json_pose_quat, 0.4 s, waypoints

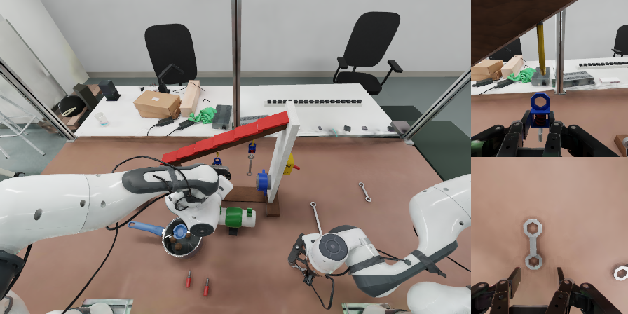R 180 -310 35, -4 -11 -99, 80 -59 4, 53. L 559 87 259, 93 -4 -37, -5 -100 -2, 28. Camera 69 1 930, 63 0 -78, 0 -100 0
{"right": {"position": [0.180, -0.310, 0.035], "rotation": [0.042, 0.891, 0.449, -0.043], "gripper": 0.053}, "left": {"position": [0.559, 0.087, 0.259], "rotation": [0.004, 0.826, -0.027, 0.563], "gripper": 0.028}}

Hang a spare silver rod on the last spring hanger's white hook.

{"right": {"position": [0.185, -0.289, 0.041], "rotation": [0.015, 0.890, 0.456, -0.028]}, "left": {"position": [0.585, 0.078, 0.306], "rotation": [0.007, 0.774, -0.011, 0.633], "gripper": 0.000}}
